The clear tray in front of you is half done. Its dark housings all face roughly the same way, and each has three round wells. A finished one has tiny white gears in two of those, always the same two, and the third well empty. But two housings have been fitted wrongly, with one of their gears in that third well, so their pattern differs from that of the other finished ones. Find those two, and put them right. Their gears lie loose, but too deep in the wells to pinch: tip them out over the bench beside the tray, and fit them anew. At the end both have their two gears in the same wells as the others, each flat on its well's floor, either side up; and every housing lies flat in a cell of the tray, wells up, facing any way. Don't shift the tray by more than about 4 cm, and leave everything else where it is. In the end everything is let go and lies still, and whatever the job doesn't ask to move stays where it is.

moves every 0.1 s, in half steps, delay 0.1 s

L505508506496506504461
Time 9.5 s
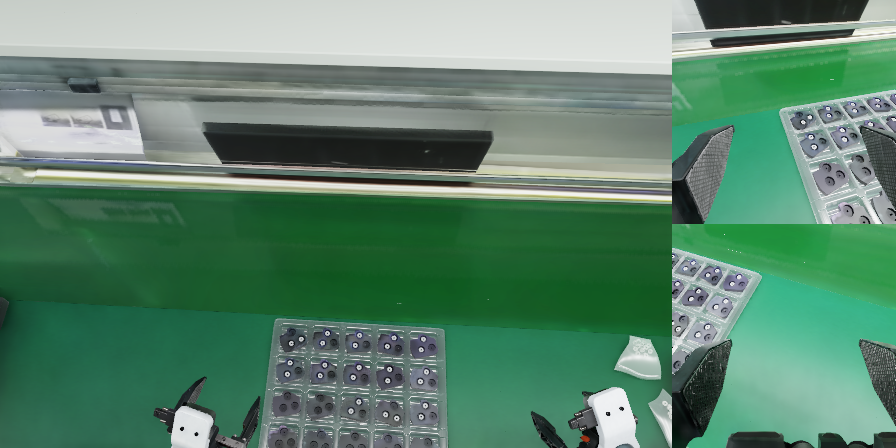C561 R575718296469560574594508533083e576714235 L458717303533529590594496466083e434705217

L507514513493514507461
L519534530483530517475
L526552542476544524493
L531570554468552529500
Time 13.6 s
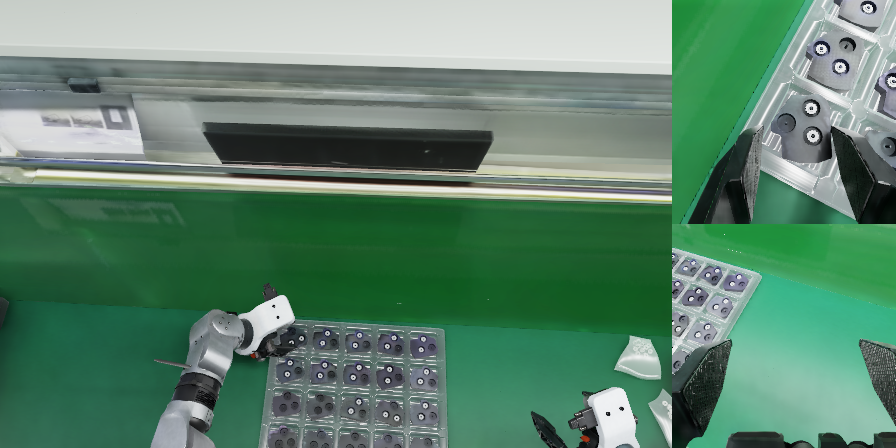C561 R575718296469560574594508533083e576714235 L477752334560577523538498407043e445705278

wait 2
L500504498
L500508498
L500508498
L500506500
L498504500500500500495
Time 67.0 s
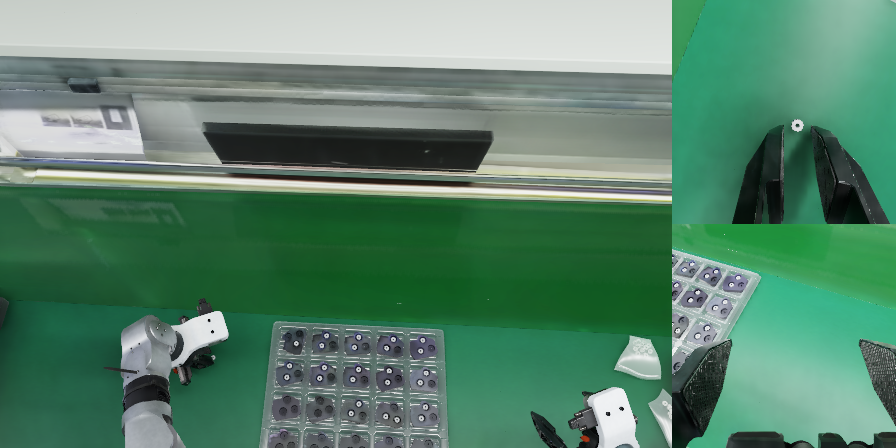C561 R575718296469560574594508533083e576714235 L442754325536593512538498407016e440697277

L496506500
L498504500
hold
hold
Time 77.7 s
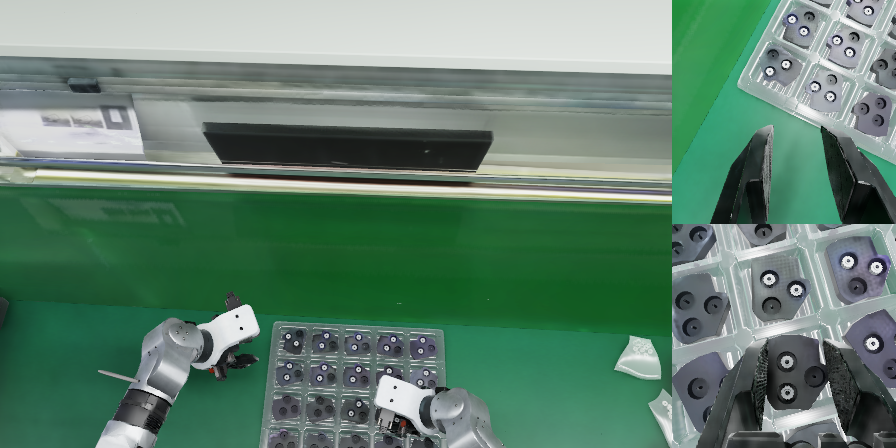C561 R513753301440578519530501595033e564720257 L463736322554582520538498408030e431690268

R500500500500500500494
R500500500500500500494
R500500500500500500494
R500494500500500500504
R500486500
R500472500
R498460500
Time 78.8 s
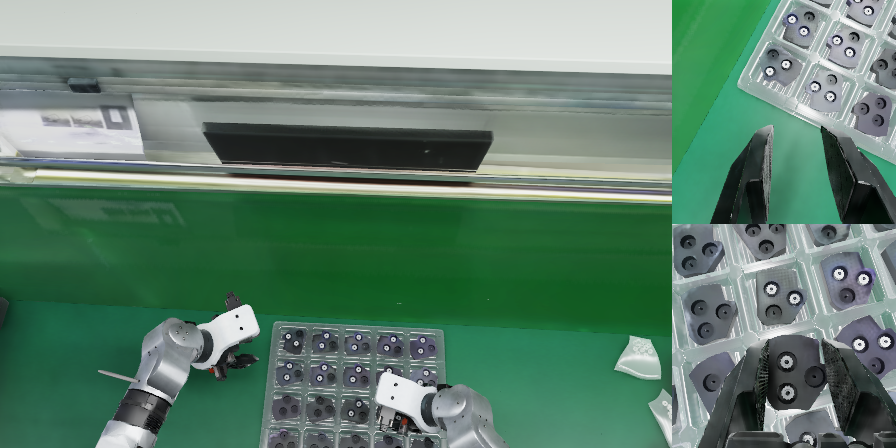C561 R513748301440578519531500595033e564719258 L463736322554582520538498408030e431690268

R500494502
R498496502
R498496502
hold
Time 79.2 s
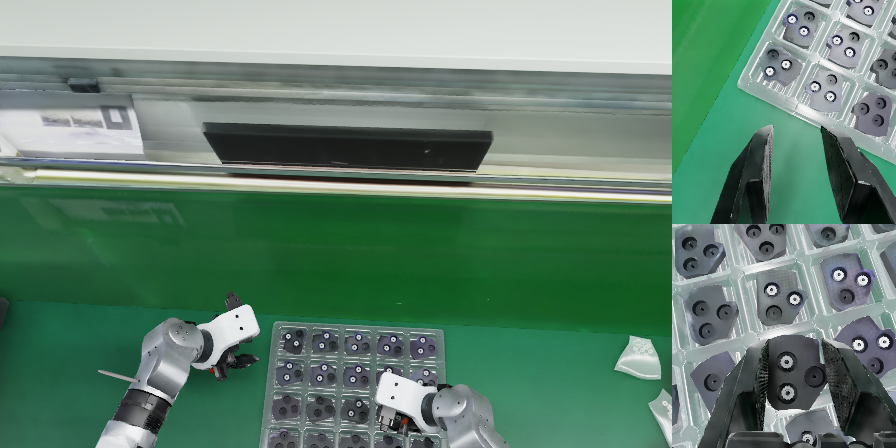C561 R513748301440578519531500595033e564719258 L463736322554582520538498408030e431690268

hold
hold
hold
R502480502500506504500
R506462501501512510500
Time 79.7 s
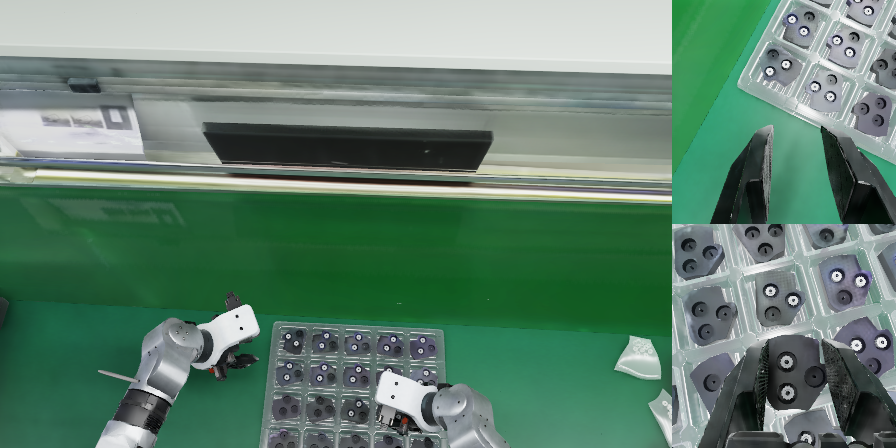C561 R513748301440578519531500595033e564719259 L463736322554582520538498408030e431690268

R514444505510522517500
R525440508516530525500
R537442513530530521500
R544444518544526516500
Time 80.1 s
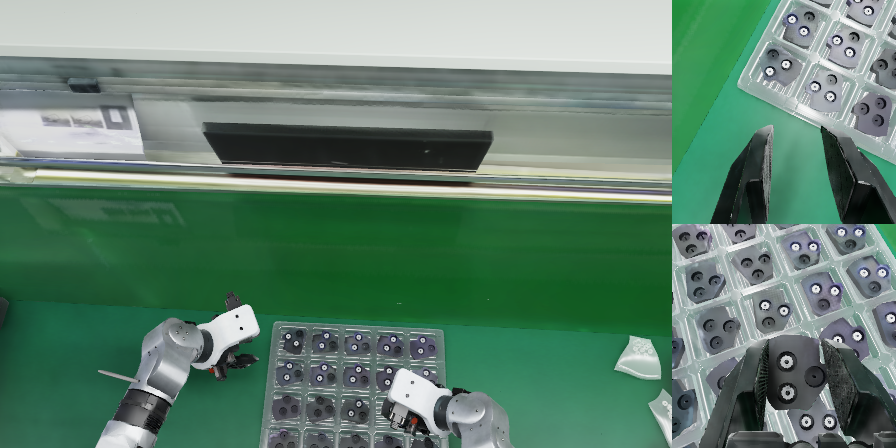C561 R516739301435569531543499590033e565720254 L463736322554582520538498408030e431690268

R554454521560518503500
R560460525572512492500
R567470526576508473500
R569476526575506459500
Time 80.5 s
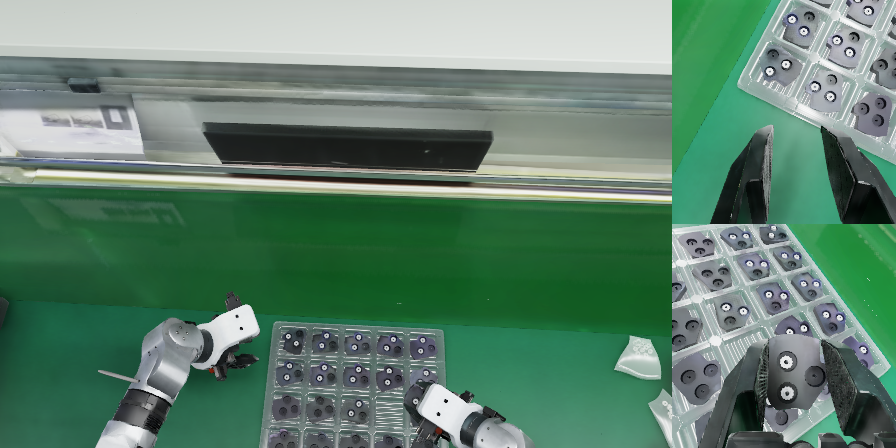C561 R526733304439554559554473580033e566722239 L463736322554582520538498408030e431690268

R568488522564502446500
R566492520555498437500
R566496518546486432500
R567500514540476430500
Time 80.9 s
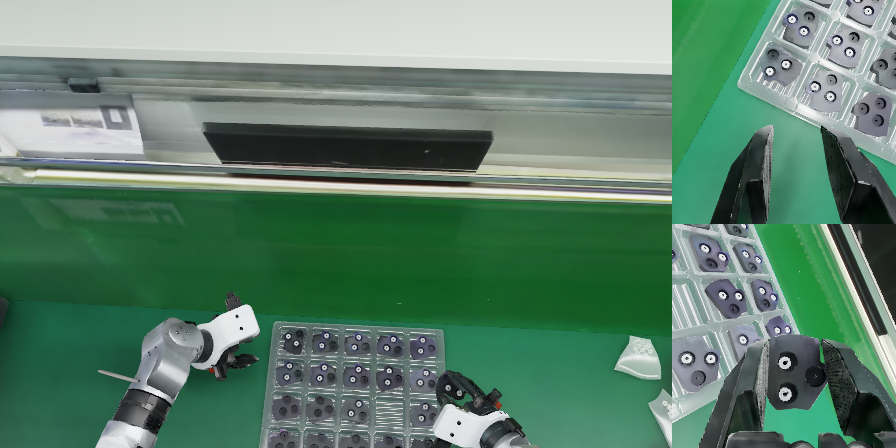C561 R537731308454545577543436563033e569719229 L463736322554582520538498408030e431690268

R569504512536468431500
R567504512536464431500
R565508510534462431500
R565510508534462431500
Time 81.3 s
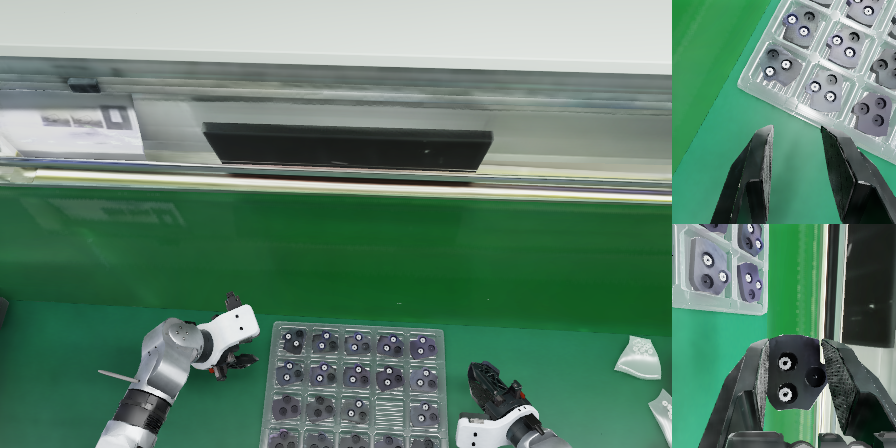C561 R550730311460543580494411545033e578710229 L463736322554582520538498408030e431690268

R559514507534462431500
R553516505536462431500
R543520504540464430500
R536520503542466432500
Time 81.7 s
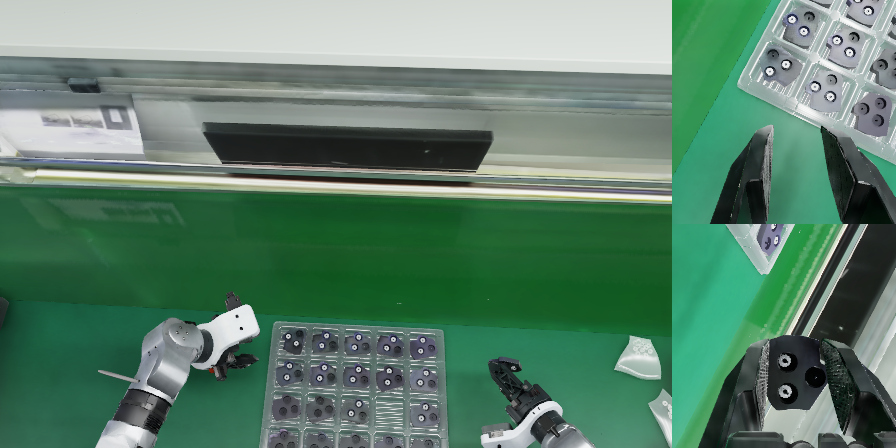C561 R557731313458542581455413522033e582704232 L463736322554582520538498408030e431690268

R526520500548468434500
R520518498554470433500
R514514499559474435500
R510512497559476435500
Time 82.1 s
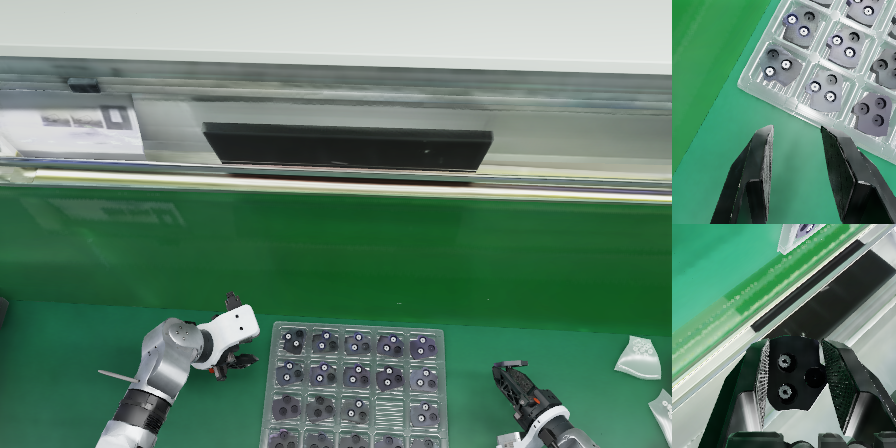C561 R561733314457532584422440482033e581705231 L463736322554582520538498408030e431690268

R506508495551480443500
R505506494544486450500e517472517
R505504494531490465500
R505506494522496478500
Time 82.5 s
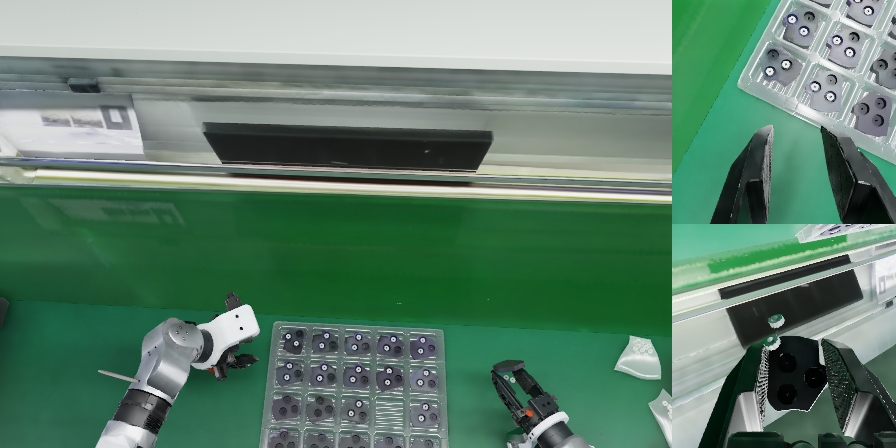C561 R562733315455519587412476459032e581705232 L463736322554582520538498408030e431690268

R505510494509500489500
R505508494501500494500
R508508495
R510506497
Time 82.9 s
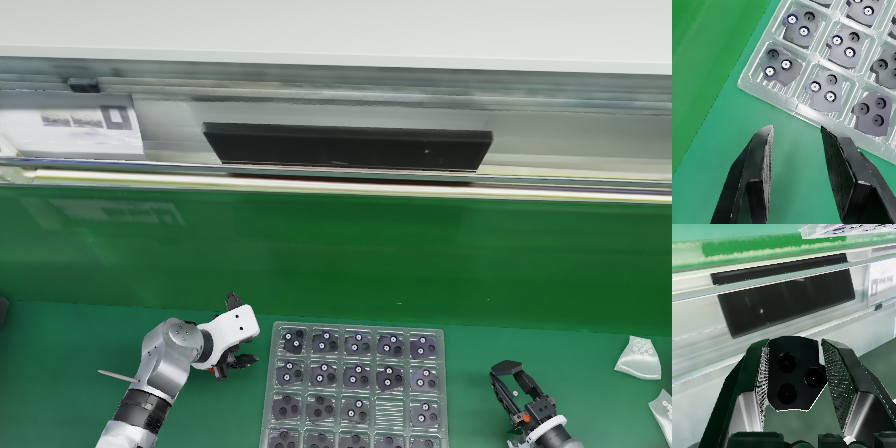C561 R561734314455515588411484457032e582704234 L463736322554582520538498408030e431690268

R510506497
R506502497
R504502498
hold
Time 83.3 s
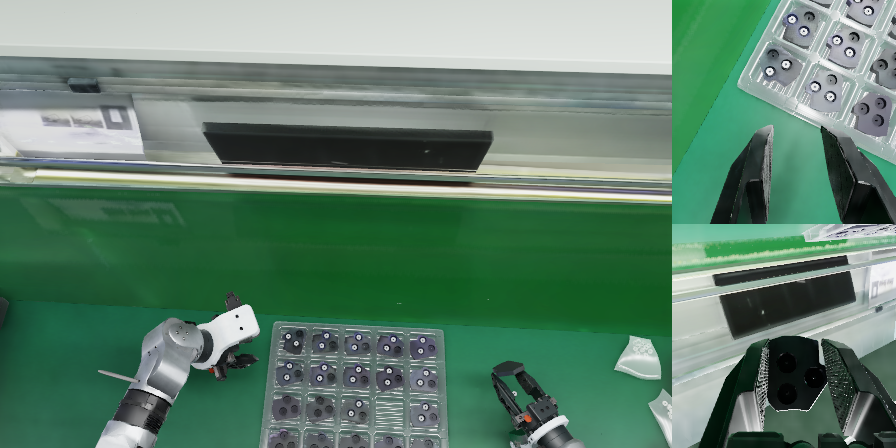C561 R562734314455516588411485457032e582704234 L463736322554582520538498408030e431690268

hold
hold
R502500500494502505500
R502502500489502509500
R500500500474508524500
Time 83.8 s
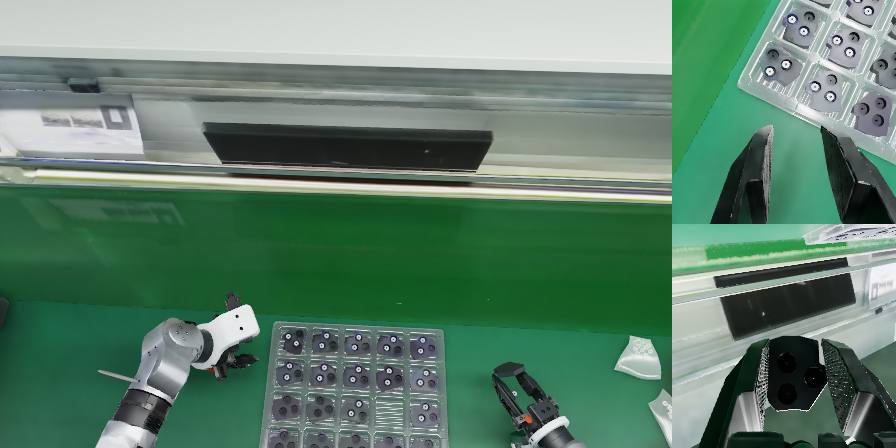C561 R562735314455518587411484457032e582703234 L463736322554582520538498408030e431690268

R500500500463512535500
R498496500450518550500e517446515
R496496500441524561500e516444519
R492496499436530570500
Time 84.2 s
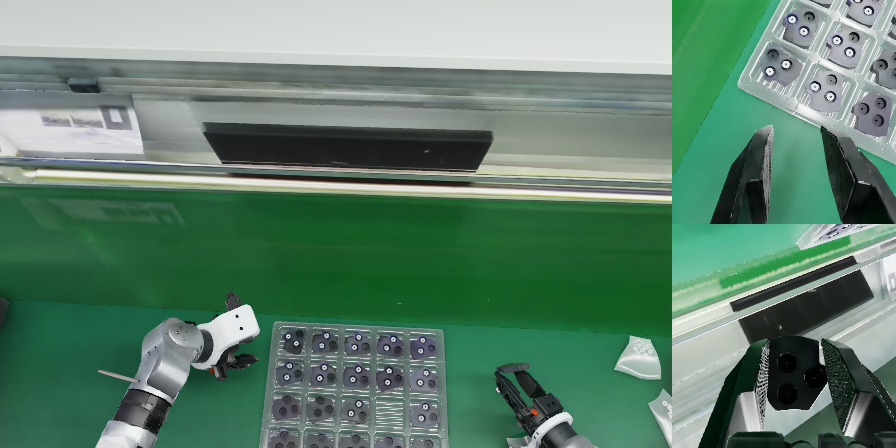C561 R563734314457528586414458471032e585697235 L463736322554582520538498408030e431690268

R486496495434534574500
R478486496442536575500
R467482495446538575500
R453484492455540578500
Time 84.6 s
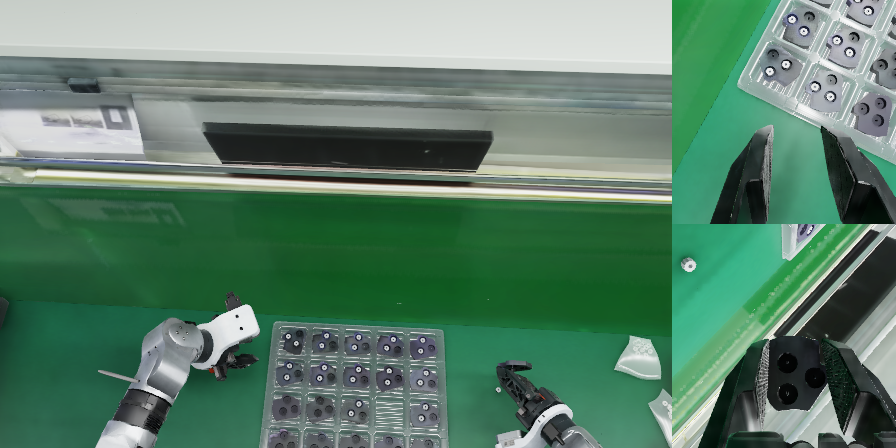C561 R562733313460542581437423509032e586689236 L463736322554582520538498408030e431690268

R447482491459540578500
R437486489463542580500
R431488488463542578500
R424492484463540578500
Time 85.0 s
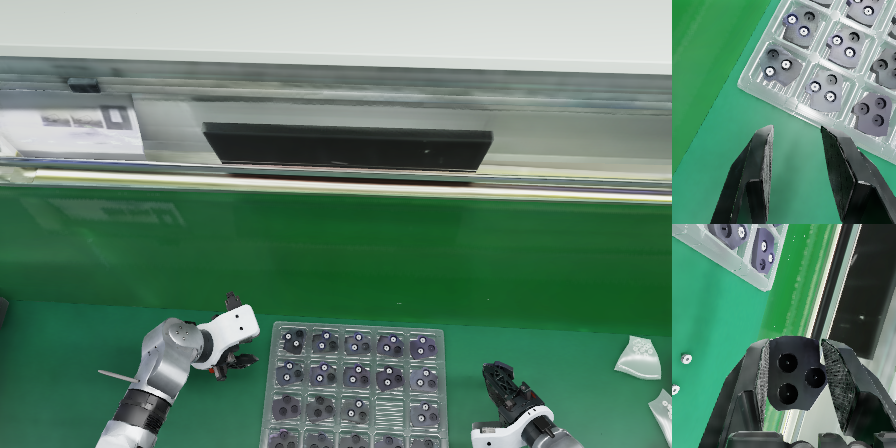C561 R554732311460545580476411538032e586690235 L463736322554582520538498408030e431690268

R424496482461538578500
R422498481458526576500
R420502479454514574500
R420504475446496567500
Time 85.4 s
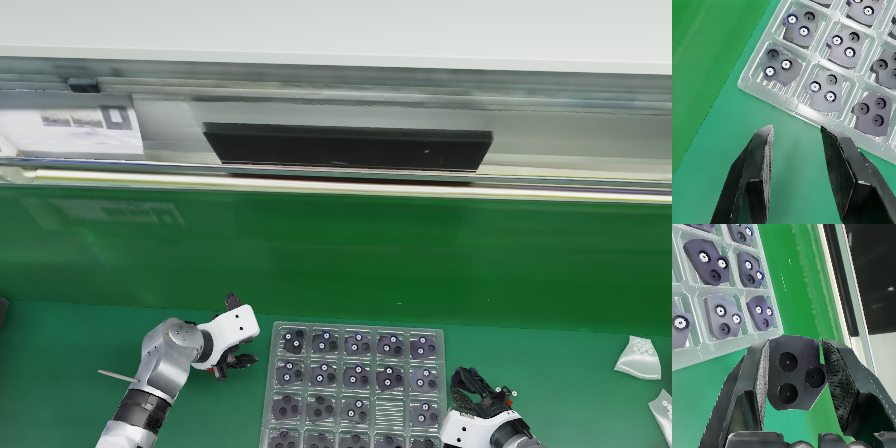C561 R542731309459543580528422556032e583700233 L463736322554582520538498408030e431690268

R417502473439484561500
R417508473430480546500e485530560
R419514473421480533500e479526584
R427534470421476511500
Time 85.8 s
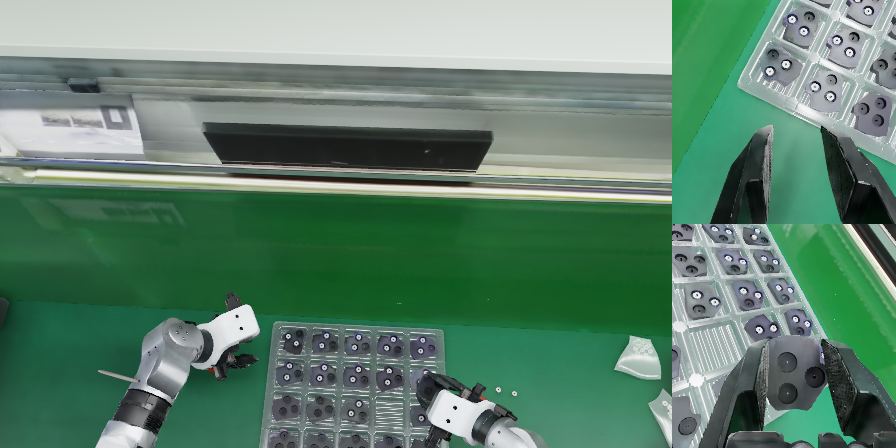C561 R527731306437550559546463581032e580707241 L463736322554582520538498408030e431690268

R437552463425470496500
R451570466442464479500
R461576469457456472500
R476576476475462472500
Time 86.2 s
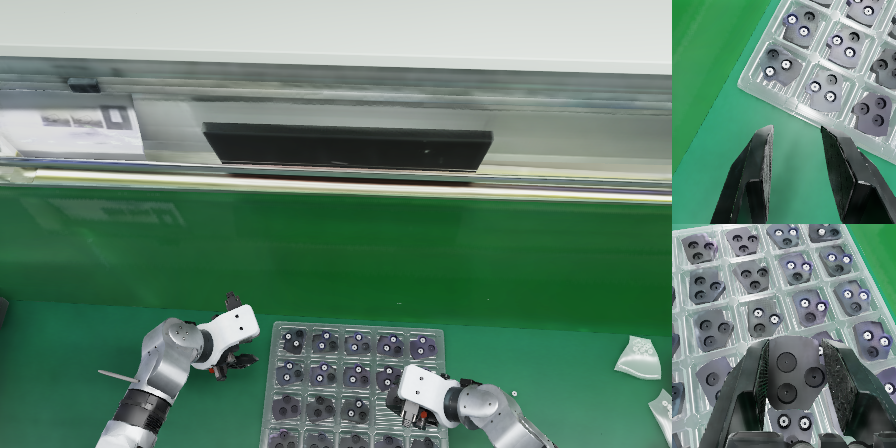C561 R516737303431568524529496596032e576707258 L463736322554582520538498408030e431690268

R484572483488470477500
R489552489497482488500
R492534497502490496500
R492512501502494500500
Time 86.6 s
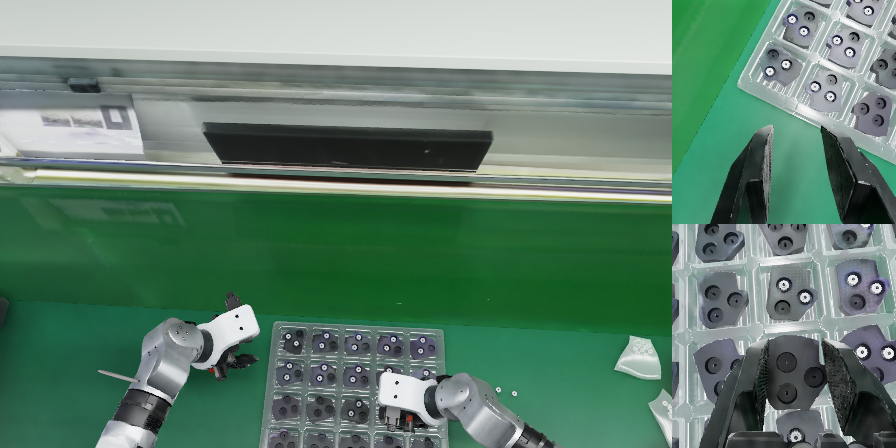C561 R514749300438578508515502599032e572707264 L463736322554582520538498408030e431690268

R492502501
R490496503
R490494503
R490492503
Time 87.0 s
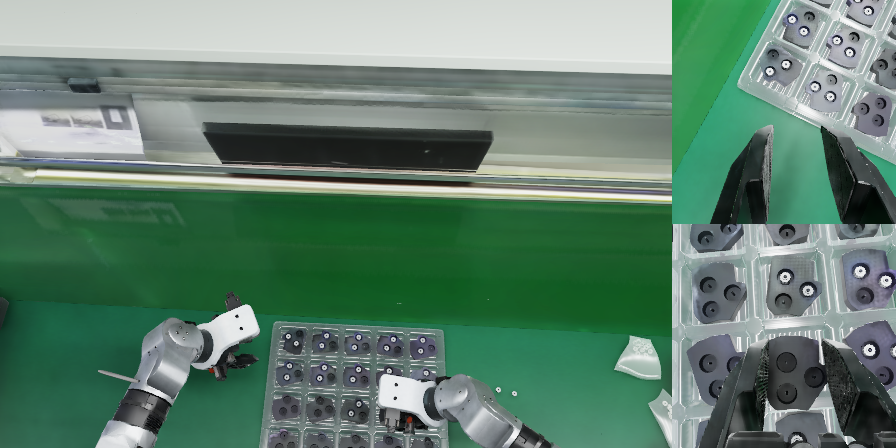C561 R514750300438579507514503599032e571708264 L463736322554582520538498408030e431690268

R490492503504496502500
R492494501
R494496501
R496496500
